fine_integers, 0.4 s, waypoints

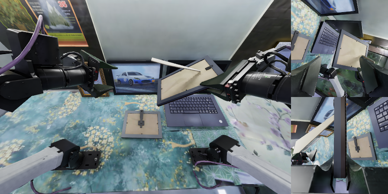R 163 -201 322, 80 36 -48, -22 -57 -79, 14. L 231 130 298, 70 -54 -47, 33 -34 88, 80. Camera -72 11 555, 63 -3 -78, -3 -100 1
16292,-20083,32202,-20856,7684,-9351,1447,23054,12988,29790,19267,8710,6013,7962

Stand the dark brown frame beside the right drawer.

14282,-26762,28852,-24231,8045,-11757,0,17909,21881,27134,23143,6725,4636,8010
